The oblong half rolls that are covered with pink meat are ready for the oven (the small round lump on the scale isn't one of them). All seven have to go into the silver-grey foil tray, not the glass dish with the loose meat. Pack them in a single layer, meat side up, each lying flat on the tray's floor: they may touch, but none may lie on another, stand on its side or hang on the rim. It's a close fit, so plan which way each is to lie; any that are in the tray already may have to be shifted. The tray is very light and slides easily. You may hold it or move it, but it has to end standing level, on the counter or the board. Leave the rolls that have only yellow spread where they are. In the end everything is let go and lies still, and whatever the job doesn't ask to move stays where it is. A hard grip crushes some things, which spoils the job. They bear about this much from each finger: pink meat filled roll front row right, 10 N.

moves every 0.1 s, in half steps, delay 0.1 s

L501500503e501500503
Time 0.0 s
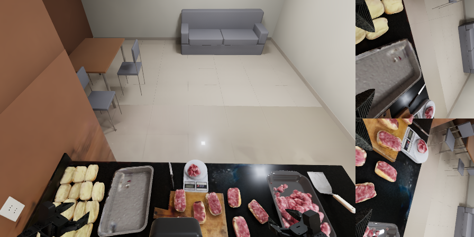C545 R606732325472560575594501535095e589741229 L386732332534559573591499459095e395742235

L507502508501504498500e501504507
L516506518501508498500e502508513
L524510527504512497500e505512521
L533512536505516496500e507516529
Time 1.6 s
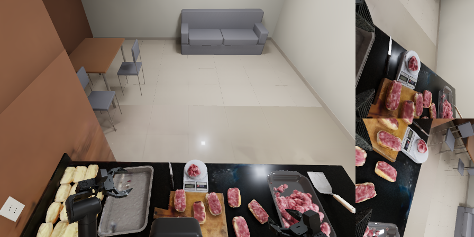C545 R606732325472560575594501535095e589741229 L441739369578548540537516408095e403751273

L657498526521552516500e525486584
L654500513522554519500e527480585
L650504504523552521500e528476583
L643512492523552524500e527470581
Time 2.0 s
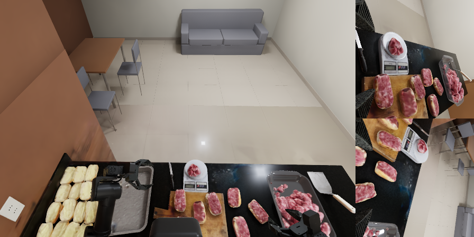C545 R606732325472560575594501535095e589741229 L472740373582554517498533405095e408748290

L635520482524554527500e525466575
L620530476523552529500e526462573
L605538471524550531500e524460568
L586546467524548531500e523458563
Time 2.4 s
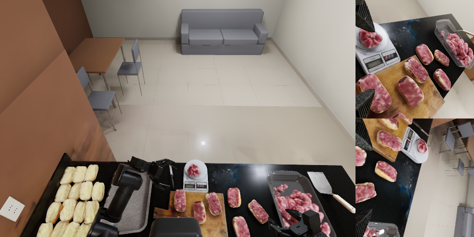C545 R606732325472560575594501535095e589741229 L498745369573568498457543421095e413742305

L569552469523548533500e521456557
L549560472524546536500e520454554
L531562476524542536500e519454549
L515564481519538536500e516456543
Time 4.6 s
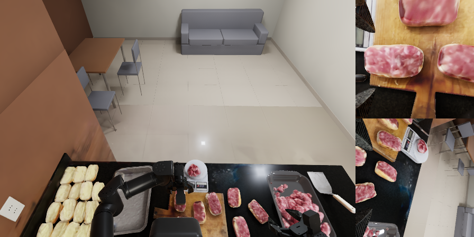C545 R606732325472560575594501535095e589741229 L498783363500600500400500497092e422716328

L497522494497500501492e493480508
L498526499498500499495e495476509
L490524506
L494524503501498503493
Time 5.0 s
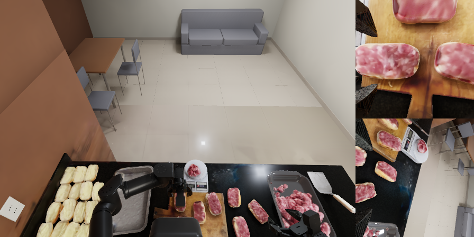C545 R606732325472560575594501535095e589741229 L498788361500600499400500497082e421715329

L497524501502498501494
L501516498500500500479
L500506496497500501481e502490505
L501502498498500499487e500488504
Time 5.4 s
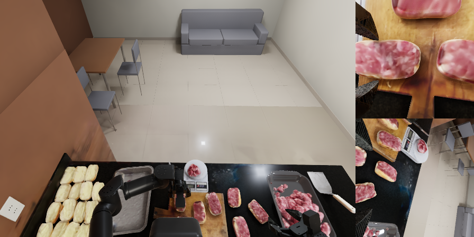C545 R606732325472560575594501535095e589741229 L498791361500600499400500496065e421715329

L498500504502500501495
hold
hold
hold
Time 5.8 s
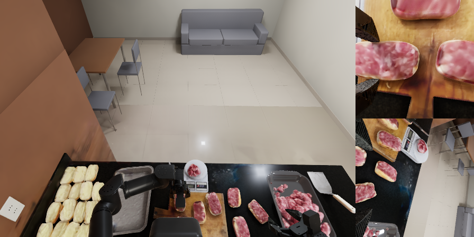C545 R606732325472560575594501535095e589741229 L498791361500600500400500496064e421714329

L497500501500500500506
hold
L499490502
L500476500
L503468499
L504466502
L504472502e497472510
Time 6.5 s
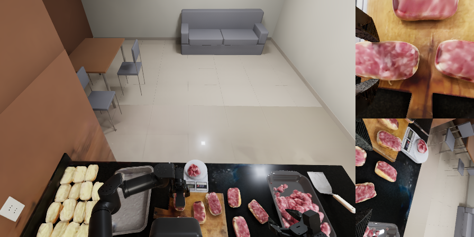C545 R606732325472560575594501535095e589741229 L497787361499600499400499496064e420712330

L504470502e496466511
L501468503
L501468503
L502468501
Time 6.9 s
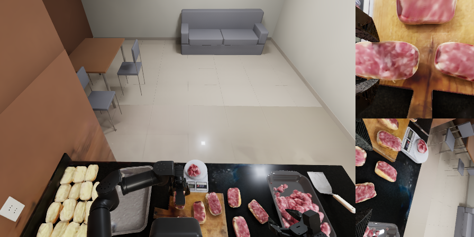C545 R606732325472560575594501535095e589741229 L497781361500600499400500496064e419708331

L504472502
L504484500e499476506
L504492500e499480506
L499496502
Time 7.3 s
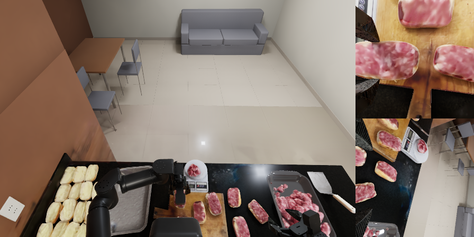C545 R606732325472560575594501535095e589741229 L498777362500600500400500496064e419705332

hold
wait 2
L495500502500498500500e496498500
L474504506500490500500e478496495
L444508511499480502500e454494489
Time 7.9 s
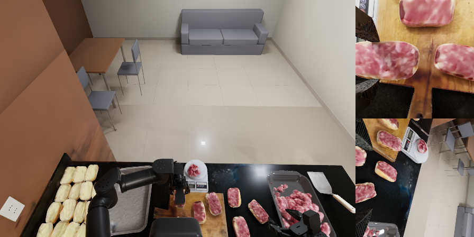C545 R606732325472560575594501535095e589741229 L496777362500600500400500494064e417703331

L415510510499472502500e432490479
L393512508500464500500e412486468
L373514504499456502500e400482454
L358514493497450501500e394478440
